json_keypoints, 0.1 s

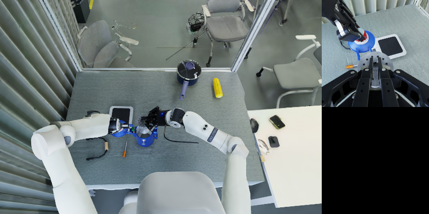R 484 74 273, 26 75 -61, 94 -33 -1, 11. L 478 214 213, 39 1 -92, 1 100 1, 32. Camera 45 15 1211, 48 -3 -88, -3 -100 1
{"right": {"points": [453.3, -15.3, 346.6, 469.3, 79.4, 273.0, 498.5, 69.2, 272.6]}, "left": {"points": [431.1, 213.4, 323.4, 477.8, 240.1, 213.1, 477.2, 188.0, 212.5]}}

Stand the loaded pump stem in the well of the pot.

{"right": {"points": [453.6, -13.0, 341.9, 475.0, 80.4, 269.0, 493.8, 73.8, 268.8]}, "left": {"points": [431.2, 213.3, 323.3, 477.9, 224.0, 212.8, 477.6, 204.0, 212.6]}}
